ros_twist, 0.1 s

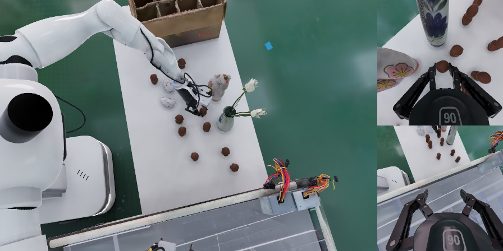R 342 -353 339, 27 44 -85, 94 -32 13, 95. L 529 160 52, 37 -33 -87, -65 -76 1, 37. Camera 404 -215 1333, 4 24 -97, 99 -15 0

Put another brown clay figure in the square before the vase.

right_twist: {linear: {x: 0.000, y: 0.000, z: 0.000}, angular: {x: 0.00, y: 0.00, z: 0.00}}
right_gripper: {position: 0.094}
left_twist: {linear: {x: -0.002, y: -0.006, z: -0.034}, angular: {x: 0.05, y: -0.06, z: -0.10}}
left_gripper: {position: 0.000}
